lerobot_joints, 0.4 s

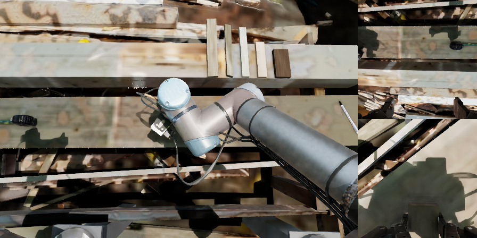R joints 124 -57 100 -136 -90 71, 450 77 743, 4 2 -100, 59 81 4, 46. L joints 73 -126 111 -102 -83 -16, 371 446 1173, 48 -1 -88, -2 100 -2, 88. Camera 261 47 1548, 23 2 -97, 2 -100 -1
{"right_j1.pos": 123.6, "right_j2.pos": -56.5, "right_j3.pos": 100.0, "right_j4.pos": -136.1, "right_j5.pos": -89.5, "right_j6.pos": 70.8, "right_grip.pos": 52, "left_j1.pos": 72.9, "left_j2.pos": -126.4, "left_j3.pos": 111.4, "left_j4.pos": -102.1, "left_j5.pos": -82.6, "left_j6.pos": -15.9, "left_grip.pos": 100}

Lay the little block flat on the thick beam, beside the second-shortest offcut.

{"right_j1.pos": 121.2, "right_j2.pos": -60.7, "right_j3.pos": 99.9, "right_j4.pos": -131.5, "right_j5.pos": -89.0, "right_j6.pos": 62.0, "right_grip.pos": 5, "left_j1.pos": 72.9, "left_j2.pos": -126.4, "left_j3.pos": 111.4, "left_j4.pos": -102.1, "left_j5.pos": -82.6, "left_j6.pos": -15.9, "left_grip.pos": 100}
